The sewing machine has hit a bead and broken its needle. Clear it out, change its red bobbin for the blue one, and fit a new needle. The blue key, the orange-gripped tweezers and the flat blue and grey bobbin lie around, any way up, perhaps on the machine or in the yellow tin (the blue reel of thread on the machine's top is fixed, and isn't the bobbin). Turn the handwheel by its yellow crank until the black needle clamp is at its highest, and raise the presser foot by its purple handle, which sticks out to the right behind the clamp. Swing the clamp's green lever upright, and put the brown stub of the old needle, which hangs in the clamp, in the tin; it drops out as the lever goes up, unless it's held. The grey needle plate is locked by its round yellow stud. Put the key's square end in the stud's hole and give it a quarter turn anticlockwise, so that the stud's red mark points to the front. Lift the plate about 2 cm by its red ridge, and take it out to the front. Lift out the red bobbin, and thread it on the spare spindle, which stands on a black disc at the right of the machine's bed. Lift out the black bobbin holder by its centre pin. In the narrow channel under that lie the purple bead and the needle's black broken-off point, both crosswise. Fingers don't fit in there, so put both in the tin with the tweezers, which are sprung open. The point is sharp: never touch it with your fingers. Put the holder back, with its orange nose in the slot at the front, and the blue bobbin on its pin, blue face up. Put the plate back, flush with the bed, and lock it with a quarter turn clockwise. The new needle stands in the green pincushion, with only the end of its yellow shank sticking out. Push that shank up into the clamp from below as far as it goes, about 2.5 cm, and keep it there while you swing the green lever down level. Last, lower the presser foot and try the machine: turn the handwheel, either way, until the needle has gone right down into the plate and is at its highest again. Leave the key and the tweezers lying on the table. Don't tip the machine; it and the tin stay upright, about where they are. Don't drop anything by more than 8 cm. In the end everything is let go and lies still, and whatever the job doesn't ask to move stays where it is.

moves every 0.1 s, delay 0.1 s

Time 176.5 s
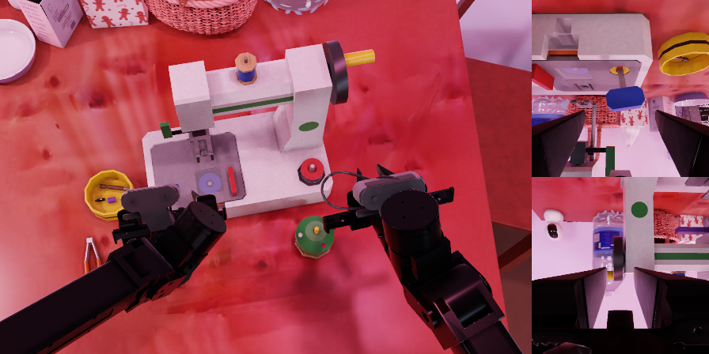C569 R542709334480550584403500477027 L465747338486565575402499482075

R536532490501495499500 L500502500
R531536492502495500500 L500502500
R528538494502496500500 L500502500
R525537495503496500500 L500502500
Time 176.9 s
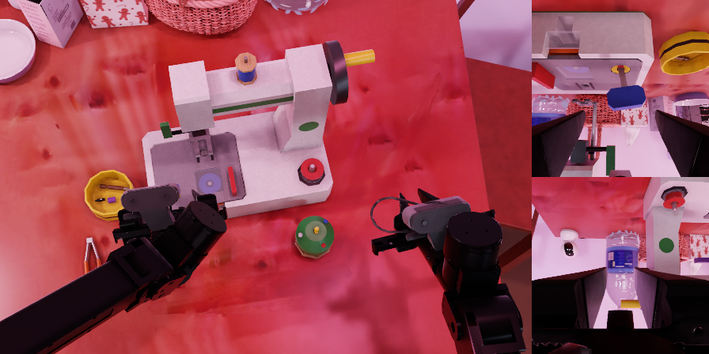C569 R559725330480552583403500476027 L465747339486564575402500482075

R524536496503496500500 L500502500
R517527497503496500500 L500502500
R511519498504496500500 L500502500
R504506500504497500500 L500502500
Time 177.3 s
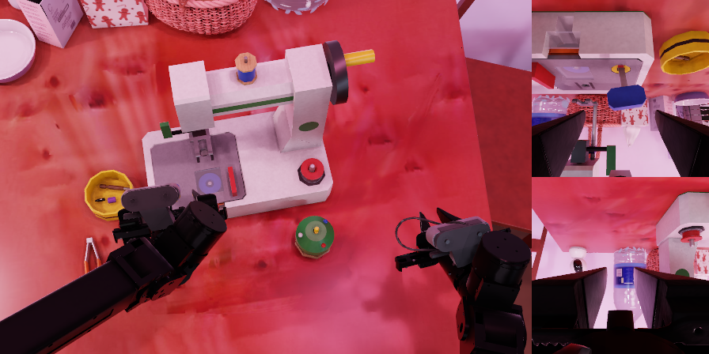C569 R568740328479552582403499475027 L465747339486564575402500482075

R499499501503497500500
R497495501502498500500
R498496500
R498497500
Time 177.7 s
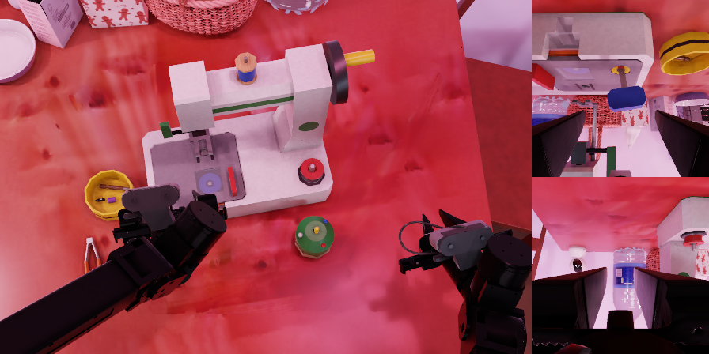C569 R569741329478551583403500474027 L465747339486565575402499482075

R498497499
R498497499
R498497499
R498498499
R498497499
R498498500
R498498500
R498498500
R498498500
R498498499
R498498499 L499505506498498499500
R498498500 L498510513496496499500
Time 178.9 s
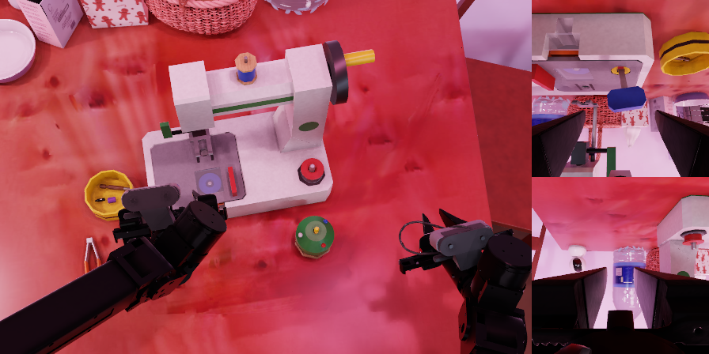C569 R569741329478551583403500474027 L465748339486565575402499482075

R498499500 L498511514496496499500
R498499500 L498510512497498499500
R498498500 L499508510
R498498500 L499507510
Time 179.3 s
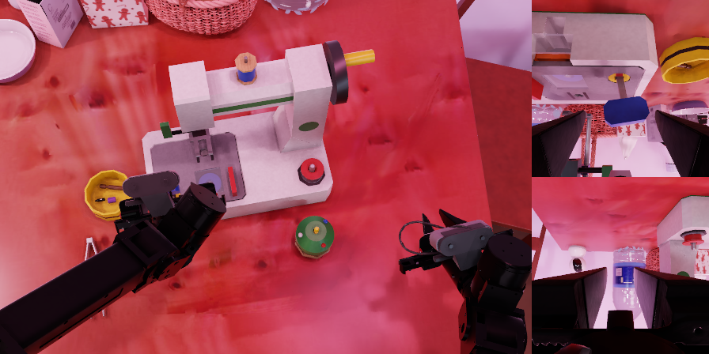C569 R569741329478551583403500474027 L464752344483569571402499478075

R498498500 L501503506501500499492
R498498500 L501500503501500500492
R498498500 L501499501500500500484
R498498500 L501499500500500500484
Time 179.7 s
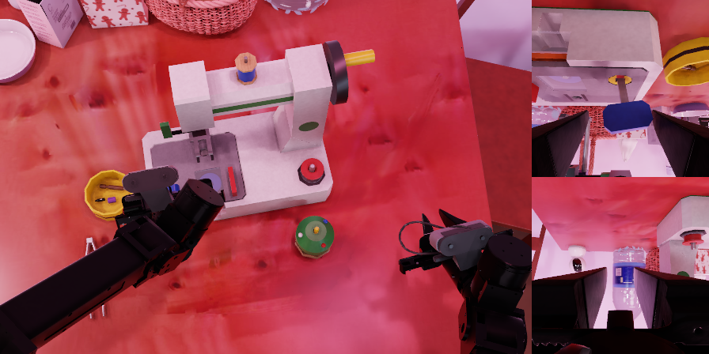C569 R569741329478551583403500474027 L463754346484569571403500478065

L501499500500500500484
L500499500500500500484
L500499500500500500484
L500500500500500500484
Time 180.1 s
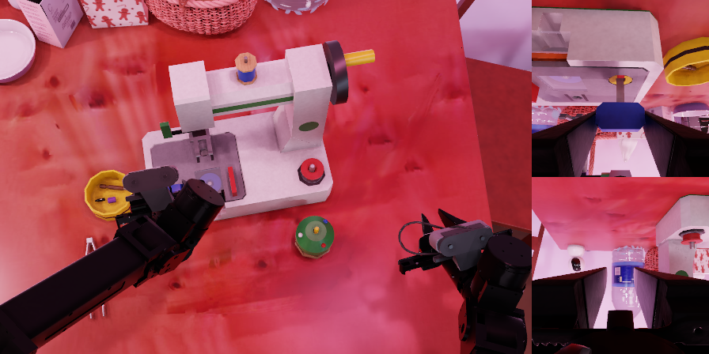C569 R569741329477551583404500473027 L463753346484569571402500478046

L500499500500500500492
L500499500500500500492
L500499500500500500492
hold
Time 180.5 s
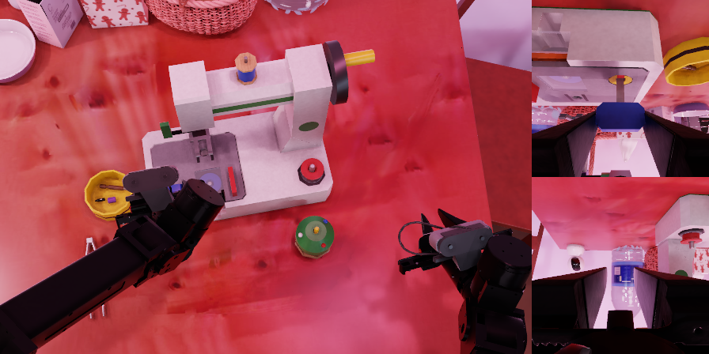C569 R569740329477550583404500473027 L463753346484569571402500478046

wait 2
L501500499503508500490
L501501497506517500490
L502500499504523500490
L503501500502525502490
L503501500501525502490
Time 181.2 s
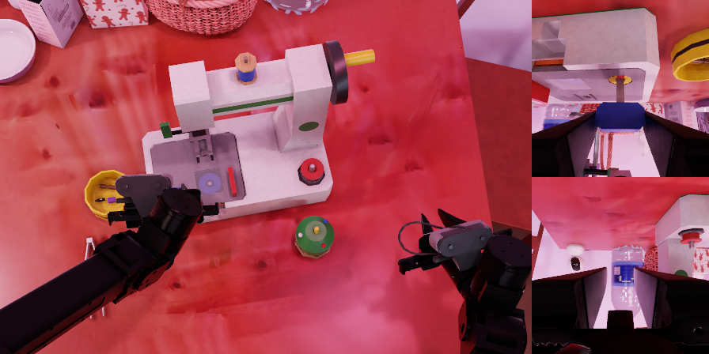C569 R569740329477550583404500473027 L463753345500565576400502498046

L503501500501525502490
L503501500500526501490
L503501500500526501490
L503501499501526501490
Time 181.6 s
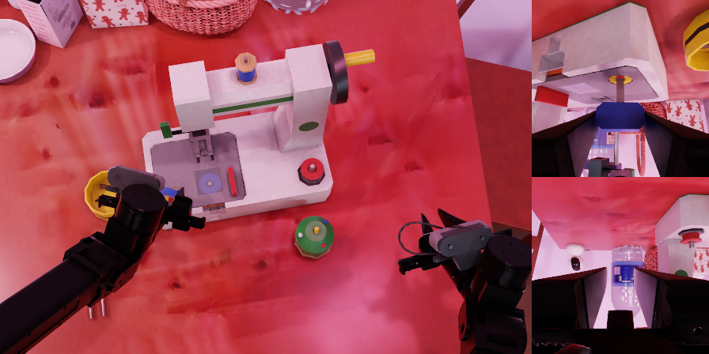C569 R569740329477550583404500473027 L464753345523565572404502529046

L503501499501526501490
L503501499501526501490
L503501498501526501490
L503501498501526501490
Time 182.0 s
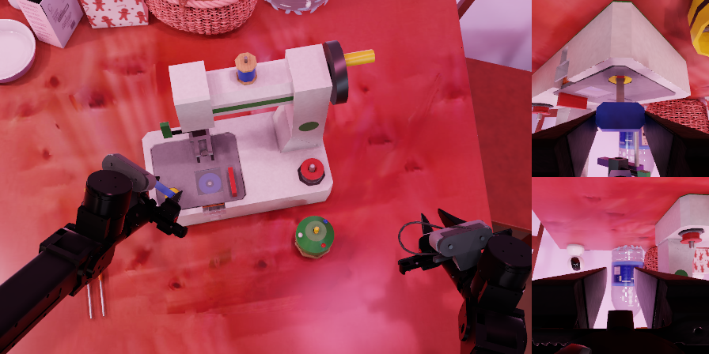C569 R569740329477550583404500473027 L464753345545565561418502558046

L503501498501526501490
L503501498501526501490
L502501497501526501490
L502501497501526500490
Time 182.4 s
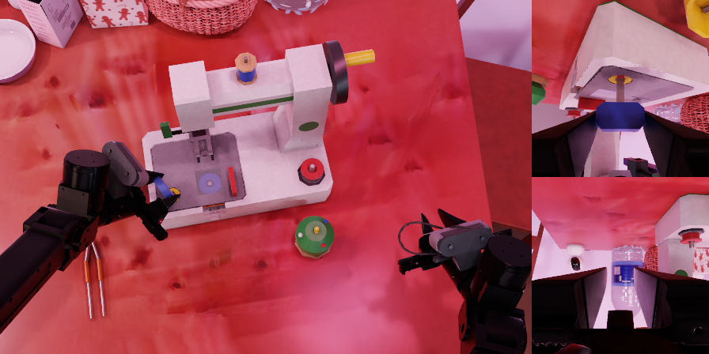C569 R569740329477550583404500473027 L464753345562565544440502580046

L502501497501526500490
L502501497501526500490
L501501496502526500490
L501501496502526500490
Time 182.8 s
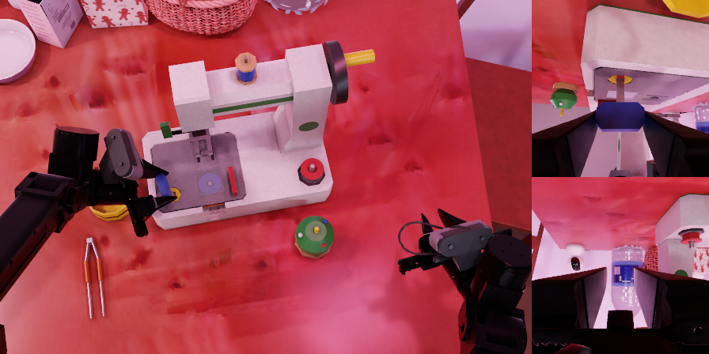C569 R569740329477550583404500473027 L465753345573565523468502595046

L501501496501526500490
L500501496501524499490
L500501495502522499490
L500501496502514499490
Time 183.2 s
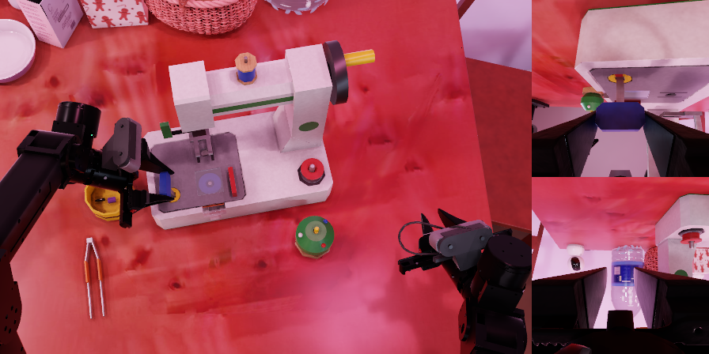C569 R569740329477550583404500473027 L465753345576565500497503600046

L499501496502508499490
L499501497502504500490
L499501498502503500490
L499502498
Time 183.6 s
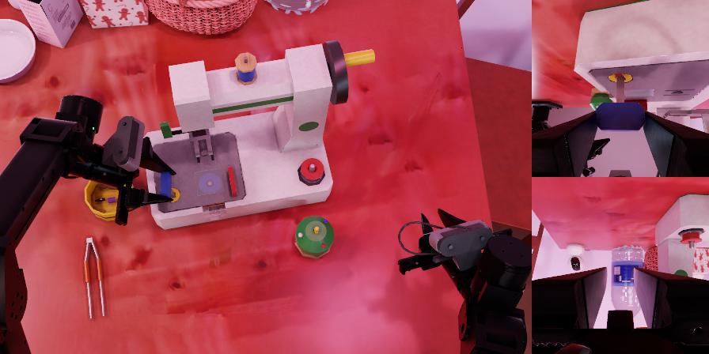C569 R569740329477550583404500473027 L465753345576564495504502600046

L499502498
L499501498
L498502498
L498502498
L499501498
L499501498
L498502498
L498502498
L499500498501494500490
L498499499501486500490
L498494500499485501490
L498489501498488500490
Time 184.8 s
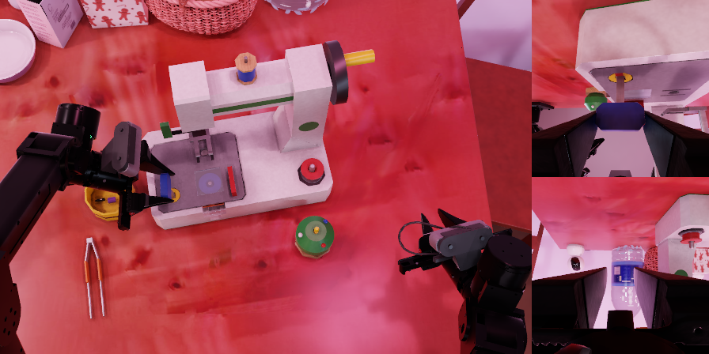C569 R569740329477550583404500473027 L465753344576565504496499600046

L498482498498492500490
L498482496498495501490
L499484485500501513490
L498485477501505525490
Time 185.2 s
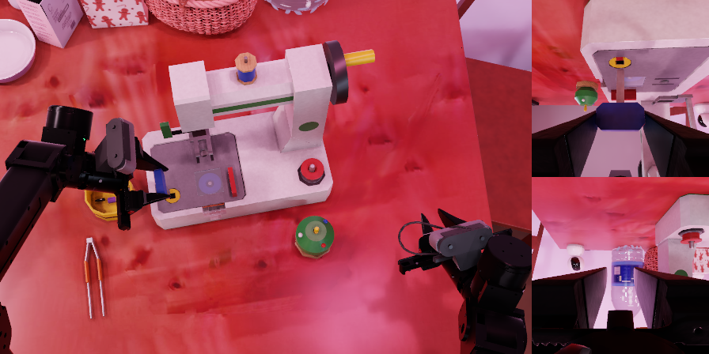C569 R569740329477550583404500473027 L464747344573568511486499599046

L497491472502508532490
L494499471502508534490
L493507471502508536490
L494509472502508536490
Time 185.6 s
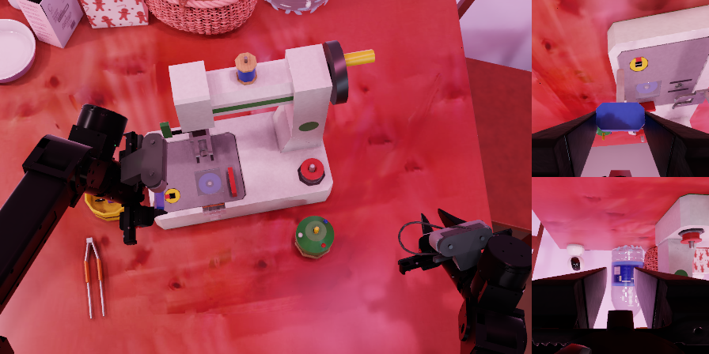C569 R569740329477550583404500473027 L464743335541591509498491600046

L494515474502507536490
L493519475503507536490
L493525476503507536490
L494528476503506536490
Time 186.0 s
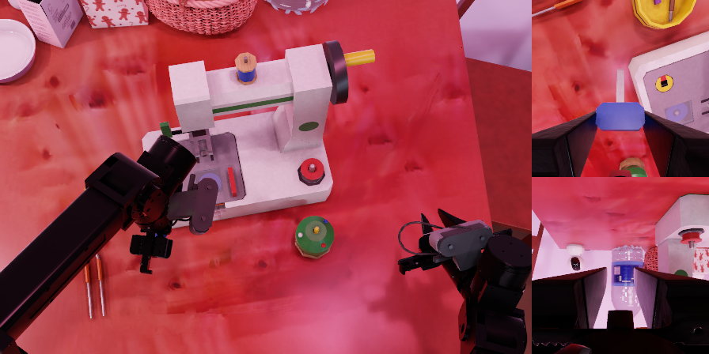C569 R569740329477550583404500473027 L463749325497599510516490598046

L493535477504506536490
L493537478504506536490
L494536483504506532490
L494534486504505527490
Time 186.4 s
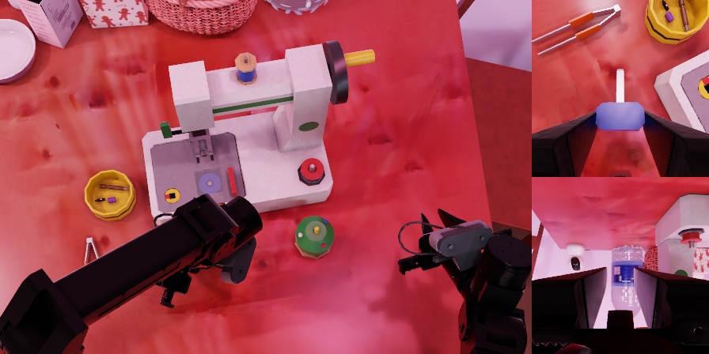C569 R569740329477550583404500473027 L463763317454587517530497595046

L494526492503502516490
L495519495501500508490
L497514499
L497513499
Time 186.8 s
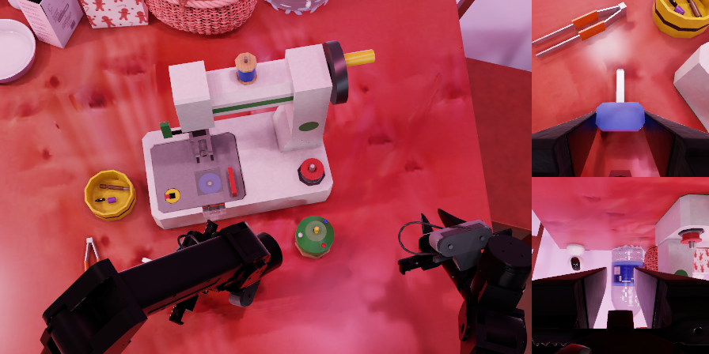C569 R569740329477550583404500473027 L462773314440577521533501594046

L497508498
L497503498
L497501498
L496500498
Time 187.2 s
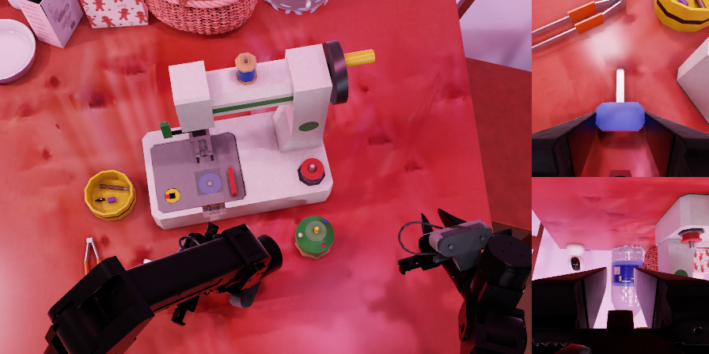C569 R569740329477550583404500473027 L462776314440577521533500594046

L496500498
L497500498
L497500498
L497500498
L497500498
L497500498
L497500498
L497500498
L498500498
L498500499
L498500499
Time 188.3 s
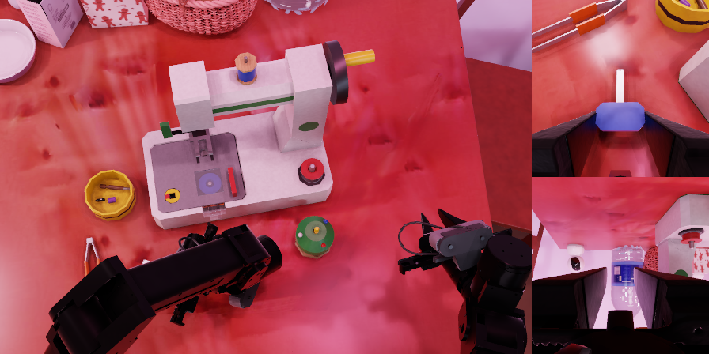C569 R569740329477550583404500473027 L462776314439577520533501594046

L499500499
L499500499
L499500499
L499499499
L499499499
L499500499
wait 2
L499500499500500500520
L499500499500500500520
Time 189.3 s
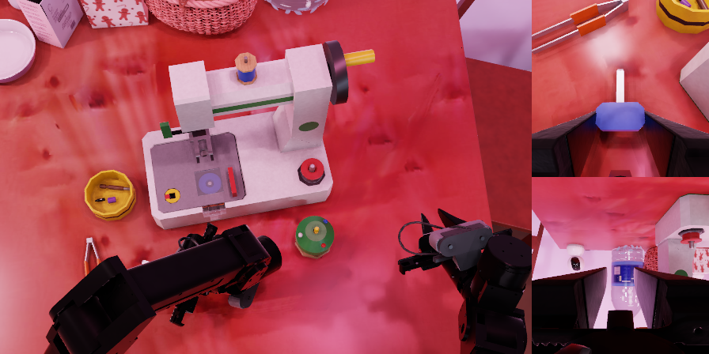C569 R569740329477550583404500473027 L461776314439576520533501594049

L500500500500500500514
hold
hold
hold
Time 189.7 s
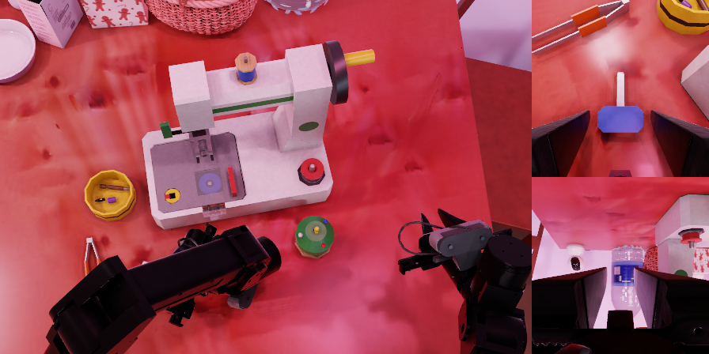C569 R569740329477550583404500473027 L461776314438576520533501594065

hold
L507489498
L513479496
L520475496498498490489
L523475497495497481489
L531477502494495470484
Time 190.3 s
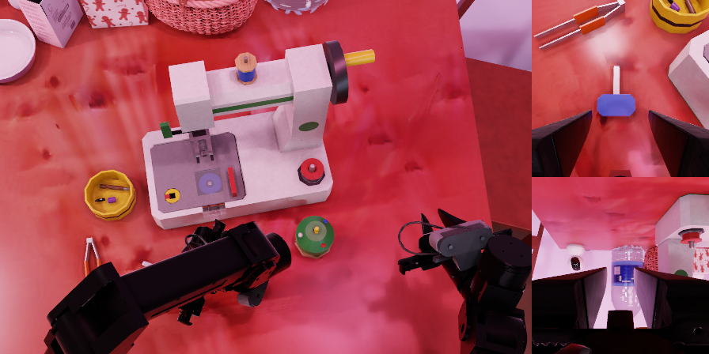C569 R569740329477550583404500473027 L467769314444581520532499595058

L536481506492495464490
L541485509491495460487
L543486510492496459491
L545487511493496459488
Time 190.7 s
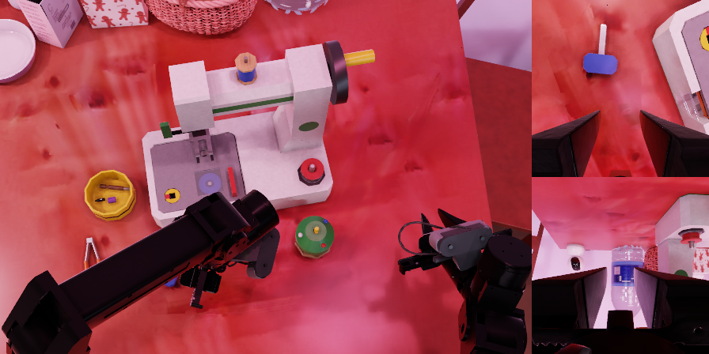C569 R569740329477550583404500473027 L479761317484598510522494597040

L547487511493496458492
L548488513493496457492
L549486513493496457495
L551486514494495457500
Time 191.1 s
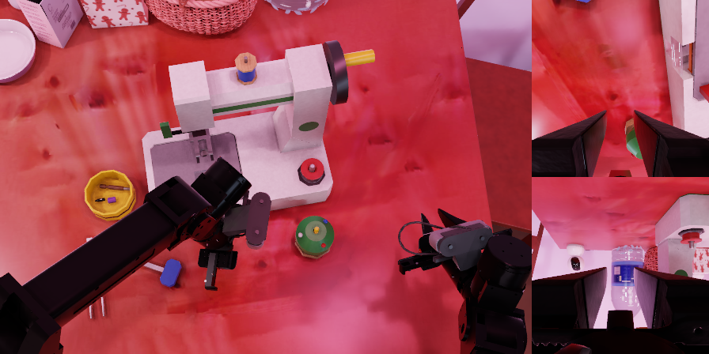C569 R569740329477550583404500473027 L493758321533594502511494599028

L552486514494495456500
L551487513495496459500
L548489513495496462500
L539493509497497473500
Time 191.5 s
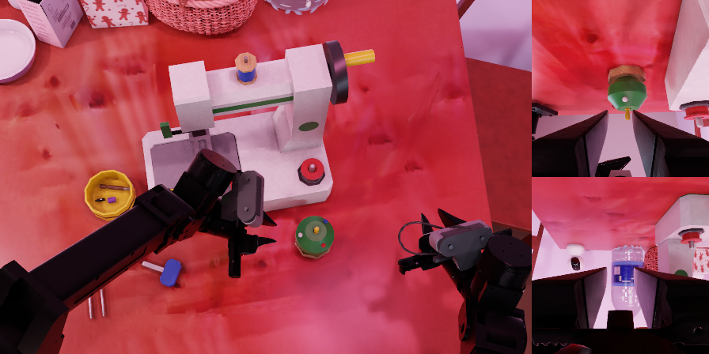C569 R569740329477550583404500473027 L510756326574567500501499600026

L531494506499498482500
L519493503501500490500
L510494501501501494500
L504495501501501496500
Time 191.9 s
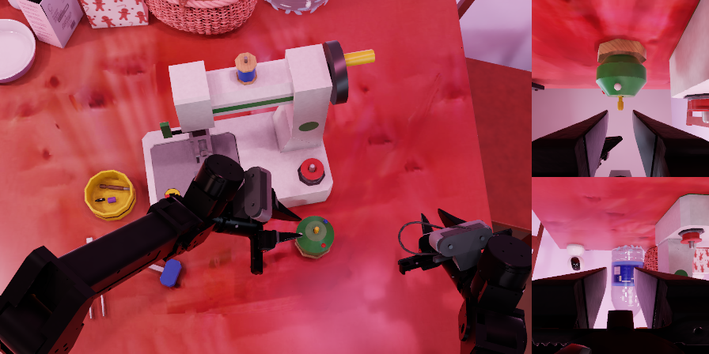C569 R569740329477550583404500473027 L519756328585553501498501600026

L503496501501501497500
L503496500501501497500
L502496500
L502496500
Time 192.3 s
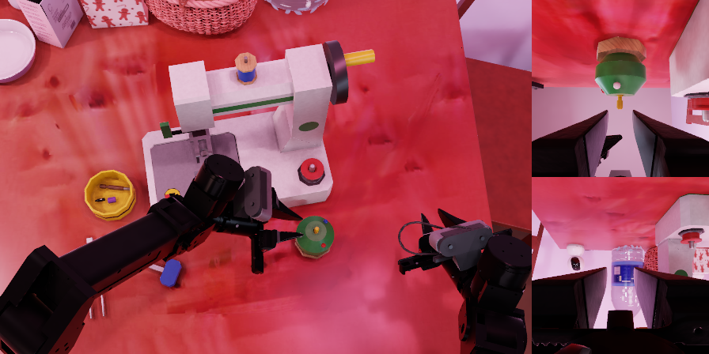C569 R569740329477550583404500473027 L519756328585552501498501600026

L502495500
L503495501
L503495501
L503495500
L503495501
L503495501
L503495501501501498500
L503495501
L502496500
L502496500
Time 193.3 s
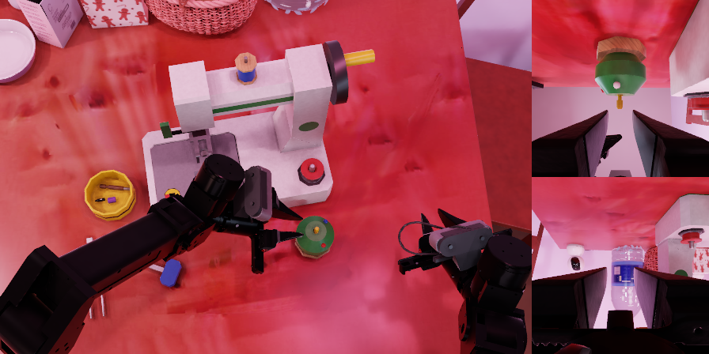C569 R569740329477550583404500473027 L519756328585552501498501600026

L502496500
L502496500
L502496500
L502496500
L502496500
L502497500
hold
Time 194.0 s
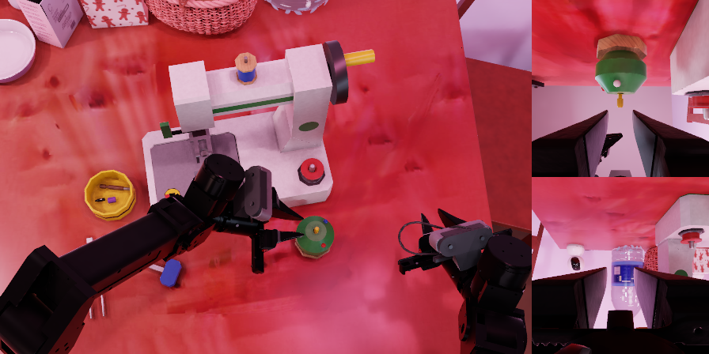C569 R569740329477550583404500473027 L519756328586551501499501600026

hold
hold
L507503500
L514508500
L516510500
